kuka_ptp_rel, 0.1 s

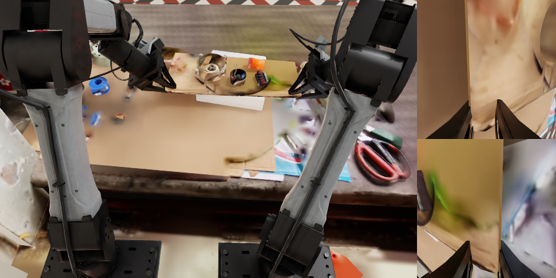R joints -26 136 108 -76 -37 -28, 411 -250 46, 11 62 -78, 0 -78 -62, 25. L joints 3 123 88 -48 37 0, 427 79 47, 12 -60 -79, -3 -80 61, 22. Camera -134 -47 580, 59 3 -81, 3 -100 -1

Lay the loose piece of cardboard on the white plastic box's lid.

R: PTP_REL {A1 -0.43, A2 -0.24, A3 0.06, A4 0.05, A5 0.48, A6 -0.11}
R: GRIP(39.7)
L: PTP_REL {A1 0.54, A2 -0.52, A3 -0.09, A4 -0.02, A5 -0.82, A6 0.16}
L: GRIP(36.8)
